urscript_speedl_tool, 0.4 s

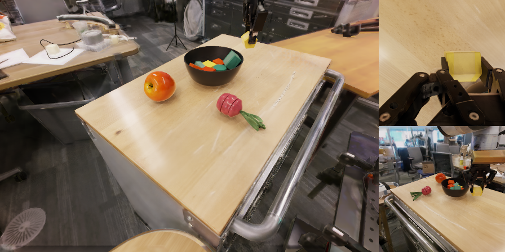R 182 213 606, 4 100 1, 7 1 -100, 41. Camera 299, -2 70 71, 100 3 0

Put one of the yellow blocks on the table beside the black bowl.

speedl(in_tool([0.004, -0.001, 0.057, -0.01, -0.01, -0.01]), a=5)
rq_move(253)
